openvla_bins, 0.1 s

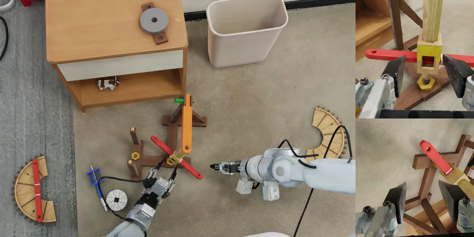R 132 158 1338, -61 5 79, -79 2 -61, 43. L -28 154 1346, 40 -68 62, 84 54 6, 47. Camera 1443, 0 -34 -94

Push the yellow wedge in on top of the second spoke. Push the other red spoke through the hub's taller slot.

133 129 130 113 134 147 111 114 138 121 127 126 124 118
